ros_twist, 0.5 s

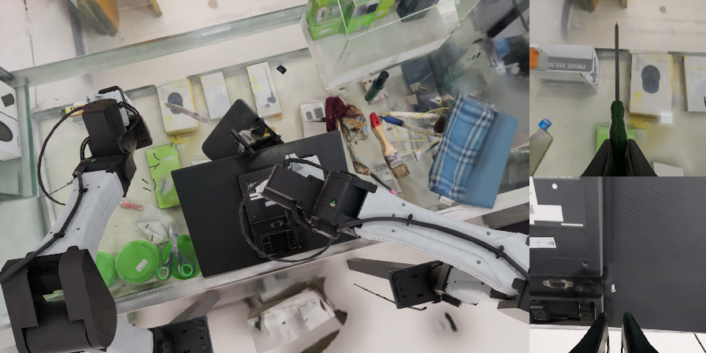R 205 -49 111, 7 5 -100, 5 -100 -5, 11. L 488 288 58, 65 6 -76, 9 -100 0, 10. Camera 154 48 842, 18 -4 -98, -22 -98 0

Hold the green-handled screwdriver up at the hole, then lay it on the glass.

right_twist: {linear: {x: 0.000, y: 0.000, z: -0.004}, angular: {x: -0.01, y: 0.01, z: 0.00}}
right_gripper: {position: 0.012}
left_twist: {linear: {x: 0.029, y: 0.006, z: -0.048}, angular: {x: 0.00, y: 0.00, z: 0.04}}
left_gripper: {position: 0.000}
